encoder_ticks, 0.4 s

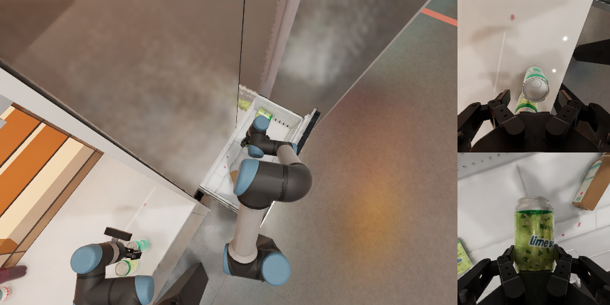R joints -217 -48 103 -146 -81 128, 591 -479 181, 10 11 -99, -26 96 8, 63. L joints -204 -111 133 -111 -90 19, 335 248 430, -2 -1 -100, -68 -73 2, 85. Camera 233 -170 1432, 27 -13 -95, -46 -89 0
-421,1497,3225,389,1122,3509,63,-269,781,3556,790,1019,2267,85

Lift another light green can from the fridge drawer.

-448,1319,3366,650,1263,3703,48,-269,781,3556,790,1019,2267,85
